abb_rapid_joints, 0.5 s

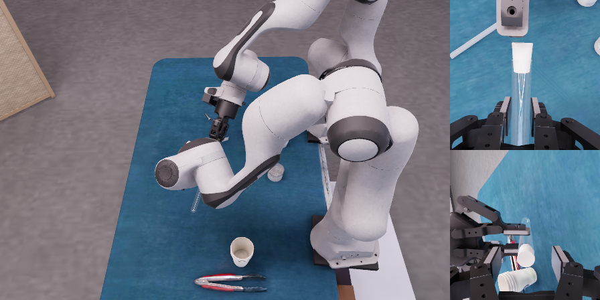R joints 56 -7 -31 -151 102 146 -95, 418 33 201, 27 78 -57, -17 -55 -82, 50. L joints -2 4 -2 -137 -42 123 89, 436 110 163, -19 -54 -82, -95 32 1, 19. Camera 314 730 1182, 5 -57 -82, -100 -9 0
T_ROB_R: MoveAbsJ [56.1,-6.8,-31.2,-150.9,102.3,145.5,-94.5], vmax, fine, tool0;
T_ROB_R: g_MoveTo 50.0;
T_ROB_L: MoveAbsJ [-2.0,4.2,-1.9,-137.5,-41.5,123.5,88.8], vmax, fine, tool0;
T_ROB_L: g_MoveTo 18.7;

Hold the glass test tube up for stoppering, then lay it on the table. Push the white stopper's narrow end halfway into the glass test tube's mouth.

T_ROB_R: MoveAbsJ [47.8,-18.0,-36.6,-155.9,80.8,143.7,-84.3], vmax, fine, tool0;
T_ROB_R: g_MoveTo 49.6;
T_ROB_L: MoveAbsJ [-4.2,2.1,-3.6,-141.5,-40.7,129.2,85.6], vmax, fine, tool0;
T_ROB_L: g_MoveTo 0.0;
